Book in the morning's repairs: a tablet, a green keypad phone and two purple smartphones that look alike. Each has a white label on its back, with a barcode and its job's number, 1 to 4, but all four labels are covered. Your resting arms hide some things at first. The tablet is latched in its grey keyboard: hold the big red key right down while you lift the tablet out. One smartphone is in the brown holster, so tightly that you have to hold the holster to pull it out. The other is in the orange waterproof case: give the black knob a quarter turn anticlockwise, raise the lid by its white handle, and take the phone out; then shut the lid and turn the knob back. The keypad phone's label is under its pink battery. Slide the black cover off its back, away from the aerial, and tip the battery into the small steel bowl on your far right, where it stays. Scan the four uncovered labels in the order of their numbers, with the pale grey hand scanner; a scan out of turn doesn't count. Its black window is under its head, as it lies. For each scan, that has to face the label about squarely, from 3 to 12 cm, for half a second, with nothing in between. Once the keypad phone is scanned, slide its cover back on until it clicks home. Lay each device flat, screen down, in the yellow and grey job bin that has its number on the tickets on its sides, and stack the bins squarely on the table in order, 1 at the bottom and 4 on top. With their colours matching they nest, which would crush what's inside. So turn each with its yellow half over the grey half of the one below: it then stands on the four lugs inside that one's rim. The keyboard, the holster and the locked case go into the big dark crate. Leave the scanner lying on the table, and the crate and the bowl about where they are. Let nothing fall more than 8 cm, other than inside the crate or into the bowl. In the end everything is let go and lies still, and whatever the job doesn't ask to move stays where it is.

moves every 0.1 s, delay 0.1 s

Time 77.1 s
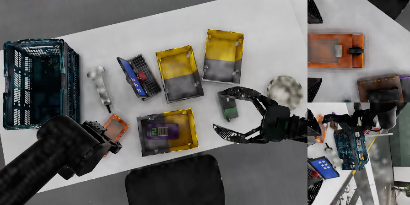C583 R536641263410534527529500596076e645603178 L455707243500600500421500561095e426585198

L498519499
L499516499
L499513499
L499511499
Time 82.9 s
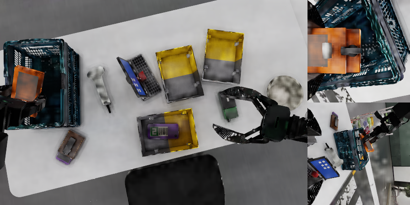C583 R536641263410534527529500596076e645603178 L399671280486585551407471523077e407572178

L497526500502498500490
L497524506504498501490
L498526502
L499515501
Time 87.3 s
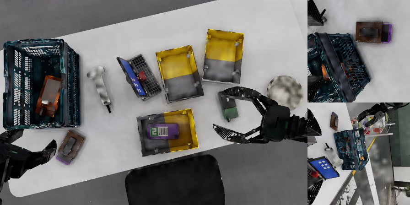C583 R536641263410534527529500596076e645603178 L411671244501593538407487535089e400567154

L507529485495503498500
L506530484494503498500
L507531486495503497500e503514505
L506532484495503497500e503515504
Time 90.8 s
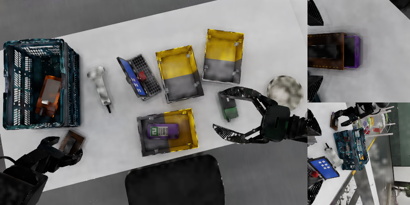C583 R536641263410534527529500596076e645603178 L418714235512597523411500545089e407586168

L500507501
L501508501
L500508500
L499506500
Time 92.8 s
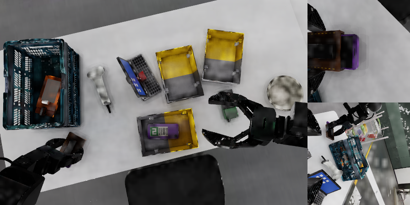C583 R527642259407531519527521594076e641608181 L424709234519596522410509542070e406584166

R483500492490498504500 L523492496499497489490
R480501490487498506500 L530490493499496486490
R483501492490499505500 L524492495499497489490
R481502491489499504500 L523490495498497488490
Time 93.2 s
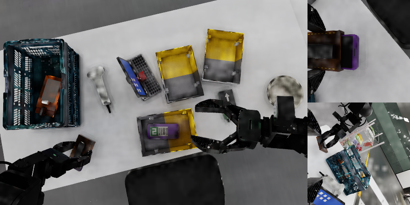C583 R520643254405527512522538590076e636613184 L434705232535591522411525537070e405583163

R474502488486498506500 L530486495498496484490
R479501491490498505500 L521490497499497489490
R480502491489498504500 L520487498500496489490
R475502488485498506500 L527479500501494484490
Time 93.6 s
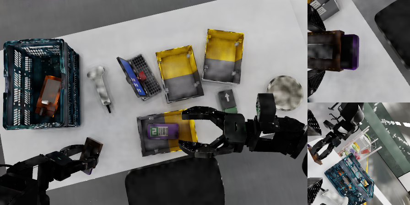C583 R512644250403522506517554582076e631617185 L444701230550584522415542532070e405583161

R482501492490499504500 L517487499500496489490
R482502492490499504500 L516486500500496489490
R477502489486498506500 L522477503501494485490
R482503491490498504500 L516483502501496490490
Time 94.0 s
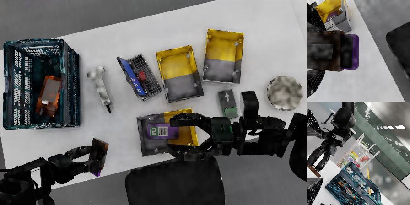C583 R504644246401516500511569572076e624622187 L453693230563573527423558526070e404583159

R480502491490499504500 L515482502500496489490
R473502487485498506500 L520474504500494484490
R479503488489498504500 L512482503500496490490
R483502493490499504500e480509498 L509481504501496490490
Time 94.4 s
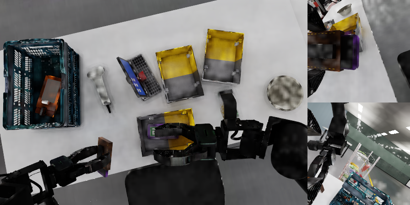C583 R495645240400508495504581559076e616626187 L459685231573560532433571521070e403582156

R479501491485498506500 L512471508503493485490
R473502487482498508500 L510466510504491483490
R472503487483498507500 L508466509503491483490
R482502490489498504500 L504480506502495490490
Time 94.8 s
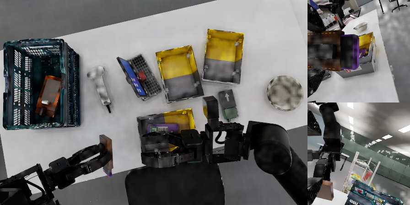C583 R486646236400498492495591540076e607630186 L463673235580542542447583518070e403582153

R481502491489498504500 L502479507502495490490
R476502490486498506500 L501469511503492485490
R481503490490498504500 L496465513505490484490
R494502497497500501500e502499506 L493467511505490486490
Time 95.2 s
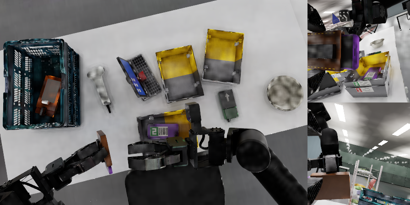C583 R477647232401490491488596524076e599632186 L463662239582525552461591517070e403582151

Re509497508 L495480506503493492490
R501502499 L494481506503494492490e500501490
R500500499 L492477507503493490490
L489478508504492491490
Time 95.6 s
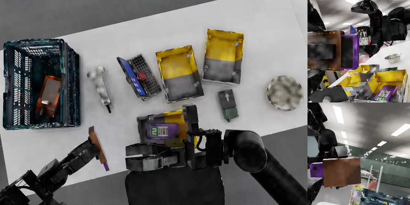C583 R477647231401489491487597522076e600631187 L460652242578510562473595518070e402581147

L495487504502496495490
L497490503501497496490
Re506497507 L495488504502496495490
Re507497508 L495488504502497495490
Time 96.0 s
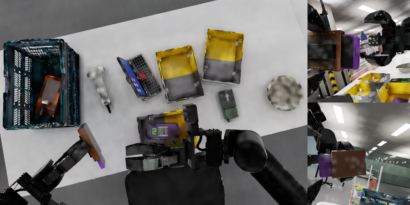C583 R477647232401489491487597522076e600631187 L457646245573502568479596520070e402581145

R500502498 L497491503502498496490
L497491503502497497490
L497493503501497497490
L498493502501498497490
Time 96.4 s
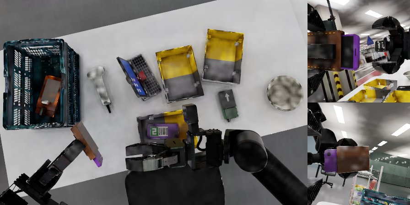C583 R477647231401489491488597523076e601631189 L455643246570497571483596521070e402581145

L497492502501498497490
L498493502501499497490
Re503498506 L499496501
Re503498505
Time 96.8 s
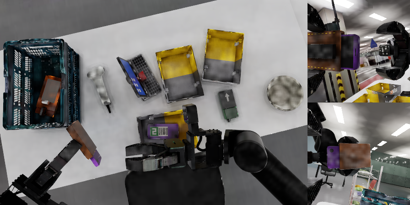C583 R477647231401489491487597522076e602631189 L454640246569493572486597522070e402580144

L501499501
L502499501
L502498501
L501498501
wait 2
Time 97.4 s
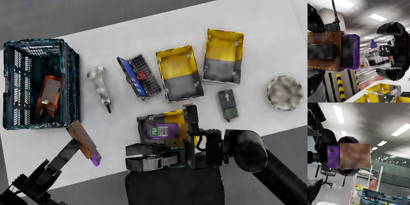C583 R477647231401489491487597523076e602630190 L454640246569493572487597522070e402581144

hold
R487499502501497499500
R477497503501495499500
R476493504501496500500
R481497501
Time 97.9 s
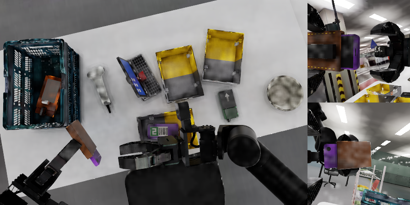C583 R471646232401490487488597523076e598630194 L454640247569493572487597522070e402581144

R484498498
R486498496e494499507
R488498498e497498509
R491500497
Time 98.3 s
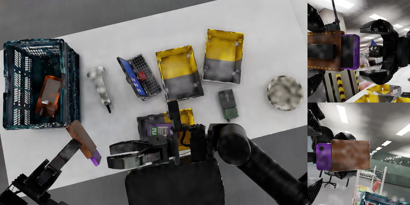C583 R465645232401490487487597523076e594630197 L454640247569493572487597522070e402581144

R493500498
R492498498
R492498498
R492498498e498498507
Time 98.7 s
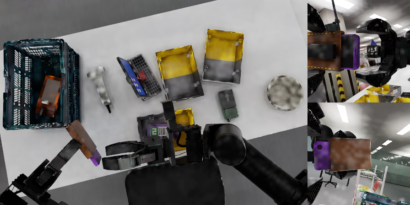C583 R462645231401491486488597523076e593630198 L454640247569493572487597522070e402581144

R495499499501499500460e500497507
R499501499501499499460
R500500500500500500460
R500500500500500500460
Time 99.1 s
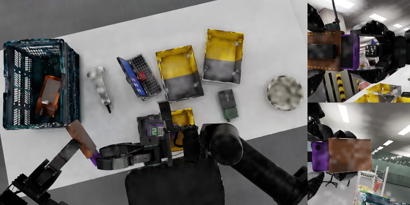C583 R461645231401491486488597523057e592629200 L454640247569493572487597522070e402581144

R500500500500500500460
R500500500500500500460
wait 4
R502501498 L498499502
R504502495 L496498505
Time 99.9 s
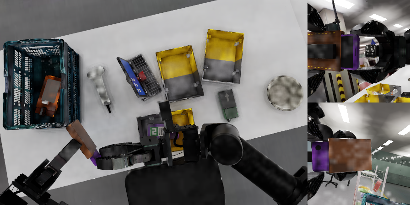C583 R461645231401491486488597523057e592629199 L454640247569493572487597522070e402581145

R507504489 L492497511
R510506484 L488495516
R510506483 L486495517
R509505486 L489496513
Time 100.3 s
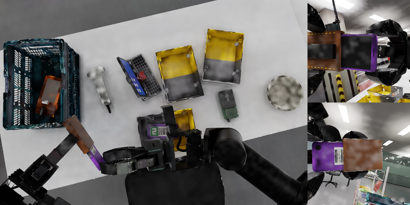C583 R464646227401491486488596523057e595630197 L452639250569493572488597522070e402581147

R507504488e512498498 L491497511
R504503492e509498502 L494498507
R503503492 L494498506
R504502493 L494498506
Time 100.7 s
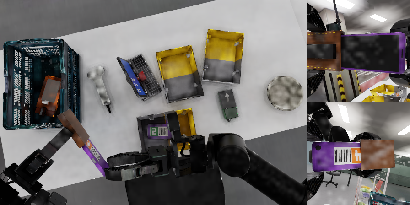C583 R466647224401491486488596523057e599630195 L449638254569493572487597522070e403582148

R505503492 L493498508
R505503491 L494498507
R504503491 L494498507
R502500494 L495500504
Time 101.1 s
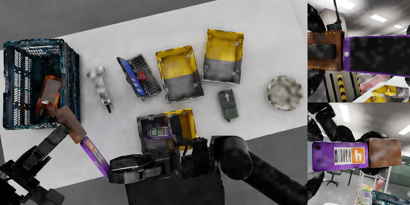C583 R468649222401491486488597523057e601630194 L448637256569492572487597522070e403582150

R501499497 L497501502
R500498498 L498502501
R500498498 L498502501
R500498498 L498502501
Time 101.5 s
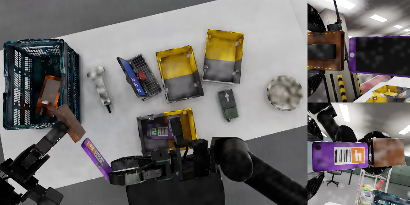C583 R468649221401491486488597523057e601630193 L447636257569492572487597523070e403582150

R500498498 L499501500
hold
hold
L498501500
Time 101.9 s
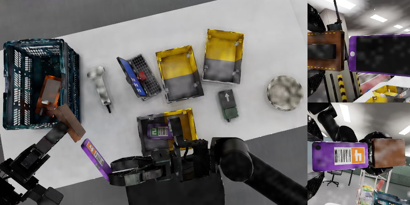C583 R468649221401491486488597523057e602630193 L447636257569492572487597522070e403582150

hold
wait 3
R510505509500502495490 L490491505496497503490
R521511519500504490490 L480481510492494506490
R527514526501505488490 L475470514492494506490
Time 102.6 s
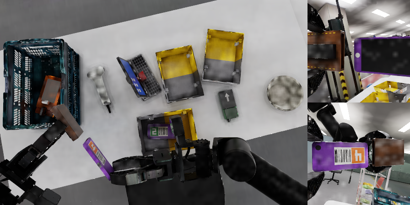C583 R470650223401496487493597523057e604629193 L444636258566499575483597516070e402580149

R516507516501503493490 L488480508496497503490
R516506515501503492490 L486489509496497504490
R521511518500504489490 L480498510492495505490
R527513525501506488490 L472493514492494506490
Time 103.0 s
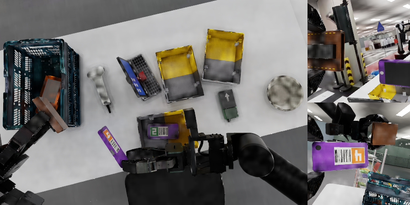C583 R478654230401510492508597523057e610627194 L436630262561511578476597505070e400573145

R526512524501505488490 L470495515492494507490
R526512524501505487490 L468496517492494507490
R525511524501505488490 L467496517492493506490
R525510524501505488490 L468497518492493506490
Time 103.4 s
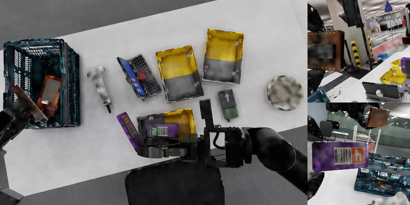C583 R489660239404528500527594522057e617624195 L424630268552527581467594489070e400571145

R526512524501505487490 L469497518491494506490
R526511525501505488490 L469497518492494506490
R526510526501505489490e505496504 L472502517493494506490
R526511526501505488490e504496504 L477510514492494506490
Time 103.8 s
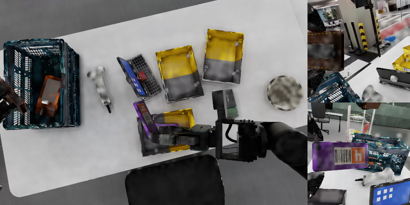C583 R499665248411544506545587520057e621621197 L411631274541543581461588473070e400570149

R527511527501505488490 L480513512491495505490
R517507517501503493490 L488507508495497503490
R518507519501503492490 L493508506496497503490
R523512522500504489490 L494514504494496504490
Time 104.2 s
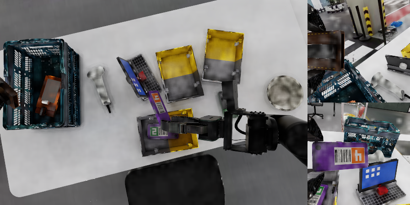C583 R508669256418556511557580518057e623619199 L403635277532554578457582461070e400571154

R527512527501505487490 L497516505494496504490
R527511527501505487490 L498520504493496505490
R527511527501505488490 L499524502493496505490
R527511527501505488490 L501525502493496504490
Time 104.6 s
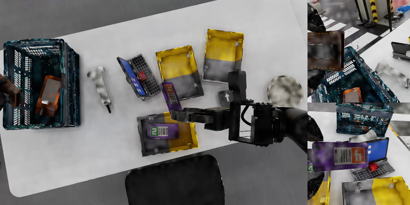C583 R518675265430570516572568514057e624617202 L400643279523563574455574451070e401572155

R527512526501505488490 L501527501493496504490
R527512526501505488490 L501528501493496504490
R528512525501505487490 L501529500492496504490
R517507517501503492490 L502519500495498503490e503511504
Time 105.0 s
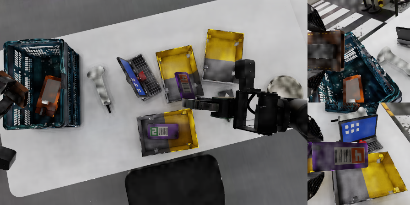C583 R529680274445581521583555509057e623615206 L399653279513571569454566440070e402575158

R516507517500503493490 L502519501496497503490e504512505
R523511521500505489490 L499524501494495504490
R526511525501505488490 L503529501492496504490
R524511525501505488490 L501529501492496504490
